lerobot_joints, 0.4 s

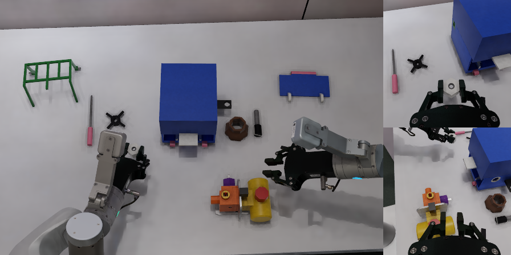R joints 68 66 -79 -89 53 12 54, 466 -207 136, 24 78 -57, 96 -30 0, 17. L joints -39 40 62 -106 -73 24 43, 548 61 79, 84 -30 -46, -32 -95 3, 25. Camera 114 -25 1039, 45 -4 -89, -9 -100 0
{"right_j1.pos": 68.3, "right_j2.pos": 66.1, "right_j3.pos": -79.3, "right_j4.pos": -88.6, "right_j5.pos": 53.2, "right_j6.pos": 11.7, "right_j7.pos": 54.4, "right_grip.pos": 25, "left_j1.pos": -38.8, "left_j2.pos": 40.1, "left_j3.pos": 62.3, "left_j4.pos": -106.1, "left_j5.pos": -72.7, "left_j6.pos": 24.4, "left_j7.pos": 42.9, "left_grip.pos": 36}

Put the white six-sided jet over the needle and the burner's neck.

{"right_j1.pos": 68.3, "right_j2.pos": 66.1, "right_j3.pos": -79.3, "right_j4.pos": -88.5, "right_j5.pos": 53.3, "right_j6.pos": 11.8, "right_j7.pos": 54.3, "right_grip.pos": 25, "left_j1.pos": -38.9, "left_j2.pos": 30.4, "left_j3.pos": 67.2, "left_j4.pos": -112.1, "left_j5.pos": -71.8, "left_j6.pos": 29.2, "left_j7.pos": 50.4, "left_grip.pos": 0}
